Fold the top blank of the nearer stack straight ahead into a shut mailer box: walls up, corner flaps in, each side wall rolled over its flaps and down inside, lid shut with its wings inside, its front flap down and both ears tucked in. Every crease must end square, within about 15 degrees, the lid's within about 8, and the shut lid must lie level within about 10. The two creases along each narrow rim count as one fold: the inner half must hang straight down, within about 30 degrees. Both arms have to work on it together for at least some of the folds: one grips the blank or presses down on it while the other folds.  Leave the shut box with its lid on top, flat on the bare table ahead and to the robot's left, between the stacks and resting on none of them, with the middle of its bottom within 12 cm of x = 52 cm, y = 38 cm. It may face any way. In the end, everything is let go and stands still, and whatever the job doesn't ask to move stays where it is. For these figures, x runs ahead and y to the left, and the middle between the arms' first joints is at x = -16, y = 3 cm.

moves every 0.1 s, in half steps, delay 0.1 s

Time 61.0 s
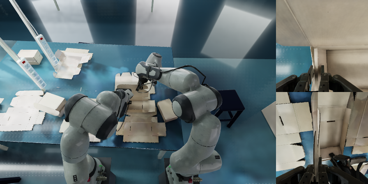C555 R500748424464592486500485401003e565638331 L473778408501593536600499498020e456634312

L473506484496498501490
L482506480
R494500499 L489506477496500501511
R494500499 L488506479496500501511
R494500499 L490506479496500501521
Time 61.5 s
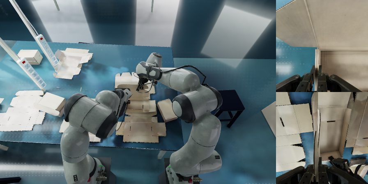C555 R501748425465593486499485401003e565638331 L471778409501593536600500499015e455634313

R494500501 L490506479496500501511
R494500501 L489488467496500501513
R496500501 L491466457
L497442450497498497506
L509446449495498495500
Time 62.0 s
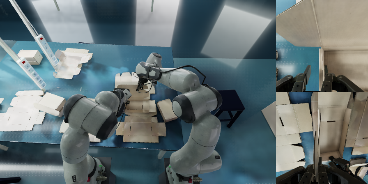C555 R501748424465593486500485401003e565638331 L467777409497593536600503499034e454633311

L518438438493500492500
L510444445493504476500
L505450458494506460500e318454501
L507472461490504461500e328464519
L514490464489504465500
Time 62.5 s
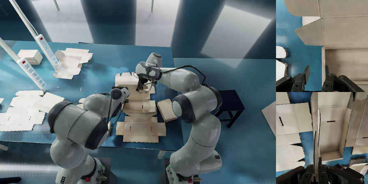C555 R500748424465592486499485401003e565638331 L466766405501592538600500498038e446628301

L522490474491504474500
L525488487496504483500
L522490495499502487500
L519492498500502492500
L515494499499502494500
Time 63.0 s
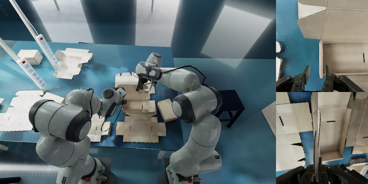C555 R500748424464592486499485401003e565638331 L467765401511593534599489497038e432625304

L511496498
L507496497
L502498498
hold
hold
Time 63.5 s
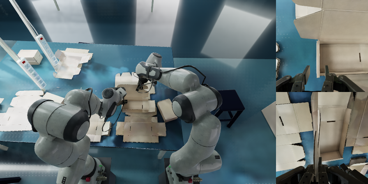C555 R500748424464592486499485401003e565638331 L469765401514593534599486497038e430625304

L496500501
L496500501
L496500501
L496500501
hold
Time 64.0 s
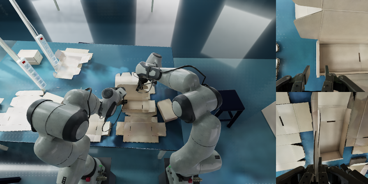C555 R500748424464592486499485401003e565638331 L468765401514593534599486497038e430625304

hold
hold
hold
hold
hold
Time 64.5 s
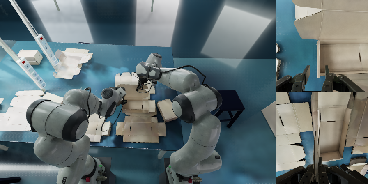C555 R500748424464592486499485401003e565638331 L468765401514593534599487496038e429625304

hold
hold
L498502502e506500499
L489502506500498502500e508500500
L473502512497496505500e510502500
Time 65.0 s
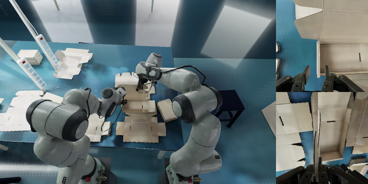C555 R500748424464592486499485401003e565638331 L468765401514593534599486497038e429625304

L457504519494494509500e516502501
L441504526489492512500e522502503
L429502536487492513500e530504504
L420504540484492515500e539506509
L412508538481492514500e550510515
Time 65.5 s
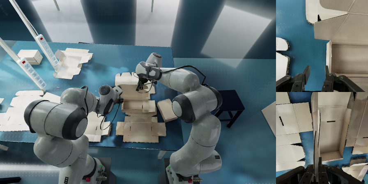C555 R500748424464592486499485401003e565638331 L459766403510595529599489503038e428625305

L407518531476492515500e558514523
L407528525473492512500e568518533
L413536516469492510500e572522546
L421546505464492504500e571528559
L435554498462494498500e566532572
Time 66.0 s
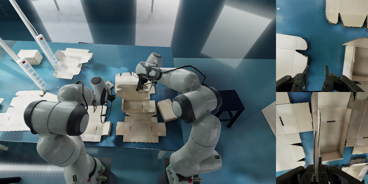C555 R500748424464592486499485401003e565638331 L442766405508599514599491510038e429625307

L452560494460494487500e557538584
L471562492460496477500e545542594
L492564492462498467500e529548601
L509560496464500457500e514550605
L528554502468500448500e497554608
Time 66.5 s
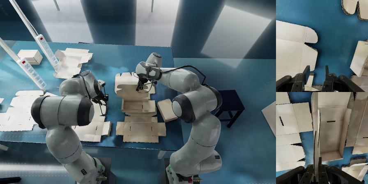C555 R500748424464592486499485401003e565638331 L432770402522597493596479517038e430629316

L543546511474500439500e482556609
L554534522482498433500e467558605
L562520534491498428500e456560599
L564504545498498426500e445560592
L563488557505496423500e436560584
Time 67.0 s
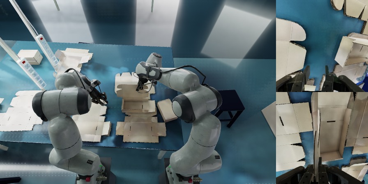C555 R500748424464592486499485401003e565638331 L436768404557581484582447521038e423634327

L557474566510494424500e430560577
L548464572516494426500e426560568
L539458574519492431500e427558560
L531456572520492435500e431556552
L526458567521492441500e436554547
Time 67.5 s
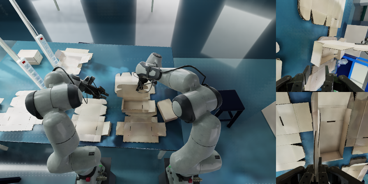C555 R500748424464592486499485401003e565638331 L440755414585552492553417516038e411639333

L524466560519492449500e443550543
L523478552515492458500e455546539
L525492542509494467500e465542537
L530508533506496475500e476538536
L531518525502498480500
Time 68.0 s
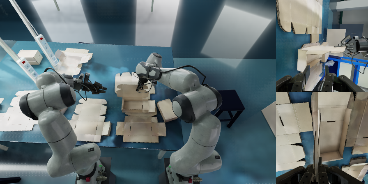C555 R500748424464592486499485401003e565638331 L438745420594535500535406507038e403642334

L534524522500498482500
L532526521500498484500
L530526521500496484500
L531526519500496484500
L526530514497498485500
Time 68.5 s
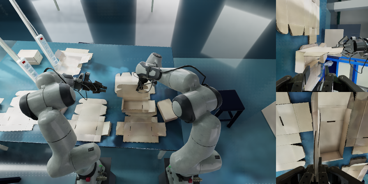C555 R500748424464592486499485401003e565638331 L440744422595532501532405505038e403643335

L517530508496498489500
L507524504497498493500
L502514500
hold
L498494498
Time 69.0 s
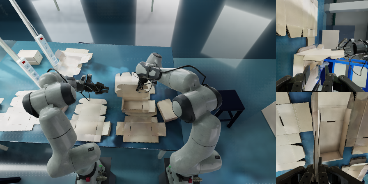C555 R500748424464592486499485401003e565638331 L443748424597526502526404506038e401647339

L500492498
L501492496
L501494494
L501494494
L501494494
L501496494
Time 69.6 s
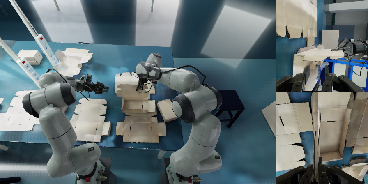C555 R500748424464592486499485401003e565638331 L442748424597526502526404506038e401647339

L502498492
L502500492
L502502492
L501504494
L501504496
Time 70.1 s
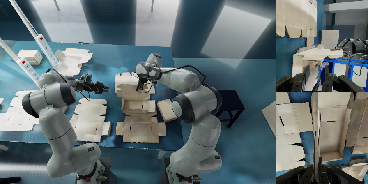C555 R500748424464592486499485401003e565638331 L443747424597526502526404506038e401646339

hold
hold
hold
L498502502
L517504526497502495518
L537506547496502489518
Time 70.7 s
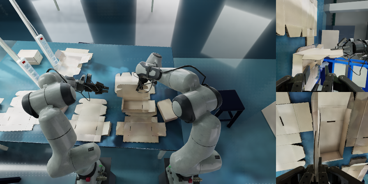C555 R500748424464592486499485401003e565638331 L443747423596526502526404507038e401646339

L536506549498502489516
L550510554497504485500
L555516555496504481500
L572516546496502471500
L584514535496502462500
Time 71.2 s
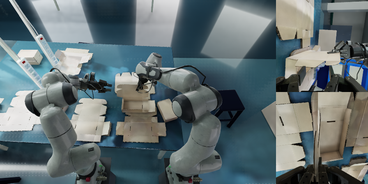C555 R500748424464592486499485401003e565638331 L451746428598521501521403509056e402649342

L585512523495502456500
L576510517496502452500
L551506501502502464500
L527504490506502475500
L509498475505500485500
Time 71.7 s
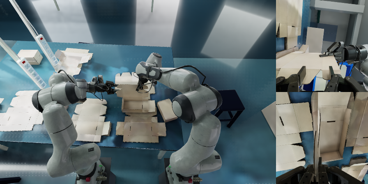C555 R500748424464592486499485401003e565638331 L466747428600501500501401514056e401656348

L501488466506500489500
L501488469506498491500
L504484464506498491500
L506482464506498493500
L507482467506498493500
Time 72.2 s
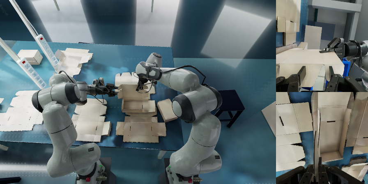C555 R500748424464592486499485401003e565638331 L467748423600498499498401514056e401656348

L510482472506498493500
L511482476508498493500
L513484480508496493500
L512484484508496493500
L515486489505496495500
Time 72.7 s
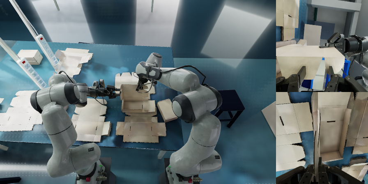C555 R500748425464592486499485401003e565638331 L469747418600497498498401514056e402653346

L518488494505496495500
L515490497507498495500
L510492500507498497500
L507494504507496497500
L505494505507496497500
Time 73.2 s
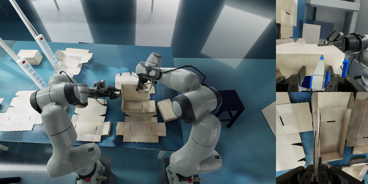C555 R500748425464592486499485401003e565638331 L470746416600496498497401514056e402652345

L505494505507496497500
L505494505507496497500
L503496505
L502498502
hold
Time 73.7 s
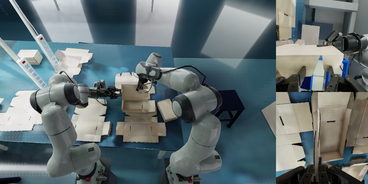C555 R500748425464592486499485401003e565638331 L471746416600496499496401512056e403652345

hold
hold
hold
L474494505499500506500
L449490507499500512500
L436484511498502518500
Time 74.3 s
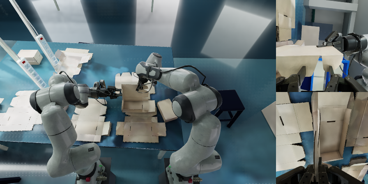C555 R500748425464592486499485401003e565638331 L471746417600496500496401511056e402652345

L431482507495504521500
L448486503486506526500
L467490501479504528500
L482494498473504529500
L489496494471502530500
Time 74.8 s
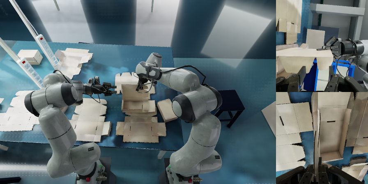C555 R500748425464592486499485401003e565638331 L461741421600507504506401514056e403646339

L492496492469502530500
L490494492469502530500
L489492494468502532500
L487492495468500532500
L489492495468500532495
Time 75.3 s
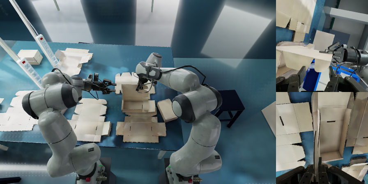C555 R500748425464592486499485401003e565638331 L460738423597522505519407531056e407640334

L489492495469500530495
L488492497469500530495
L488492499469498530500
L487492501468498532500
L487492503468498532500
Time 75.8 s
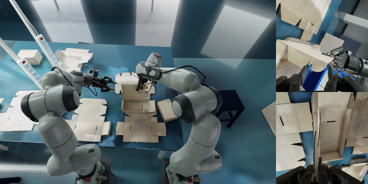C555 R500748425464592486499485401003e565638331 L459735424593537504531417547050e411635328

L486492507468498532500
L485490511468498532500
L485494513469498530500
L485496513469498530500
L485498513469498530495
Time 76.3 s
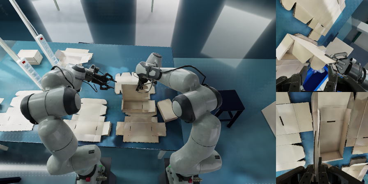C555 R500748424464592486499485401003e565638331 L459731425586551500540432561050e415632324

L485500513468498532495
L489500514474494533500
L491502514478490534500
L492502510482486535500
L492500507483486533500
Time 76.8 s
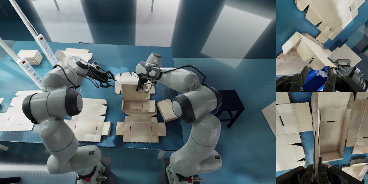C555 R500748424464592486499485401003e565638331 L459730426577563497545449573045e417632323

L495500505483484533500
L496502501483484533500
L498506500484482535500
L500506498484482535500
L497506497488488526500
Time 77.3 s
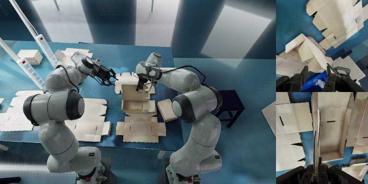C555 R500748424464592486499485401003e565638331 L461729428566575499544463582045e420630319

L493506496492494519500
L484510497493498513500
L480512498494498511500
L482512500494500511500
L482510500495500511500
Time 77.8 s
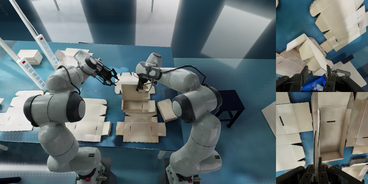C555 R500748424464592486499485401003e565638331 L462729427562579499543467584045e422629318

L487508501496500507500
L495502505
L499500506
L501498506
L501498506
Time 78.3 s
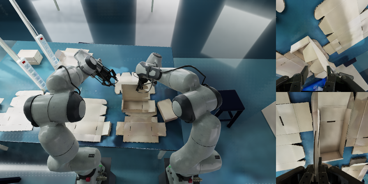C555 R500748424464592486499485401003e565638331 L460730426558581498544471585045e422629318

L501500506
L501502504
hold
L502504502
L502504502
L502504502
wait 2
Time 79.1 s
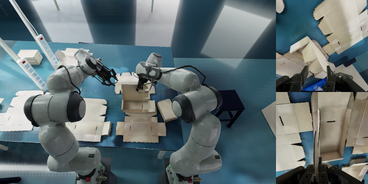C555 R500748424464592486499485401003e565638331 L460730427558581498544470585045e422629318

hold
hold
hold
hold
hold
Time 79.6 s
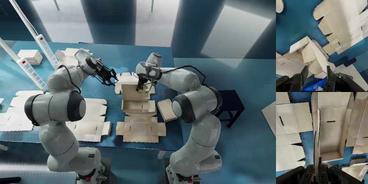C555 R500748424464592486499485401003e565638331 L460730428558581498544471585045e422629319

hold
L506498499496494507500
L515496499493490515500
L522494501491484523500
L528492504492482525500
L532492505494480527500
L530492503494480527500
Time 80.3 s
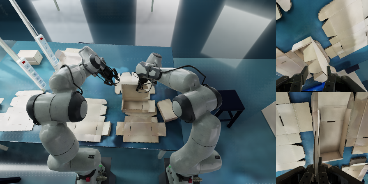C555 R500748424464592486499485401003e565638331 L463730427550587496541481589045e424629319

L528490502494480527500
L528490502494480525500
L528490504494480525500
L527492506494480525500
L529494506492480525500
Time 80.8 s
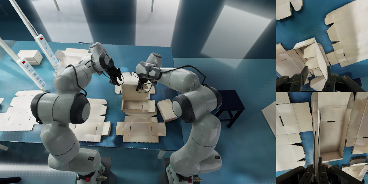C555 R500748424464592486499485401003e565638331 L468729427534594495532494595045e427629318

L531498507492480525500
L529500506491480525500
L529502506491482525500
L529502506489482524495
L529500506489482524495
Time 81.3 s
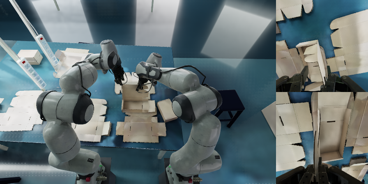C555 R500748424464592486499485401003e565638331 L472728427518598493519503598045e430631321

L527500508489482524495
L523500509489482524500
L521502509491482525500
L521502509491482525500
L523518507492488517494
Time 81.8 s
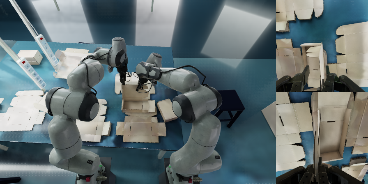C555 R500748424464592486499485401003e565638331 L476728427503599487506513599040e434634326

L524532503496494509494
L520556500499498504490
L513568495500500502495
L511556498
L506556493502500500493
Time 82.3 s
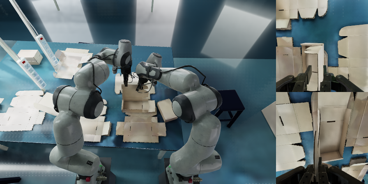C555 R500748424464592486499485401003e565638331 L479735426498599483501517599029e437638331

L502550492504500499493
L500544490504500499493
L500540490
L500530490
L502526492504500499493
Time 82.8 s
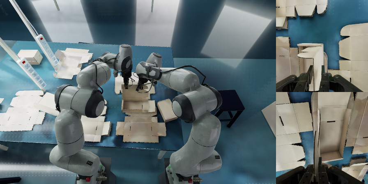C555 R500748424464592486499485401003e565638331 L480743426498598483500517598022e438639333

L504524493504500499493
L504524493504500499494
L504526493
L502528492
L502522492
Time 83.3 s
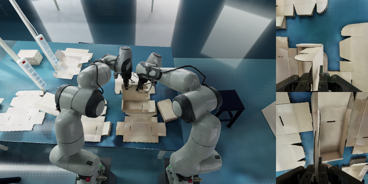C555 R500748424464592486499485401003e565638331 L480746425498599483500517599015e438639333

L502516492504500499492
L503510495504500499492
L503508495504500499493
L503506495
L503506495
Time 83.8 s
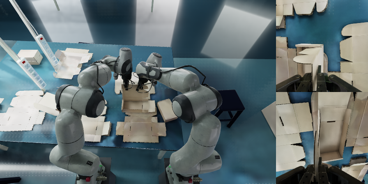C555 R500748425464592486499485401003e565638331 L480748425498599483500517599007e438640333

L501504494
L501500494
L499496496
L497492495
L497492495
